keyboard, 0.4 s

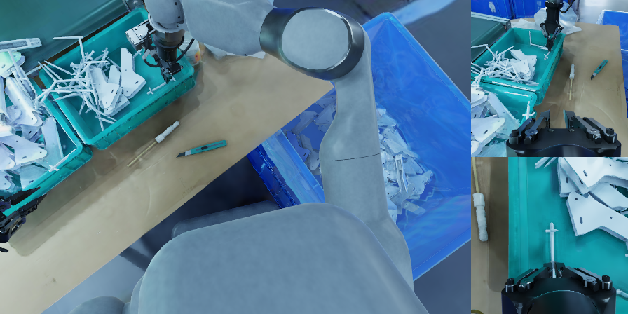R -195 830 424, -20 97 -11, -60 -4 80, 4. L -417 676 85, 43 64 63, 82 0 -57, 21. Camera 857, 0 97 24, 100 0 0

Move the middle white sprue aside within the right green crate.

R> r6 w2 z44
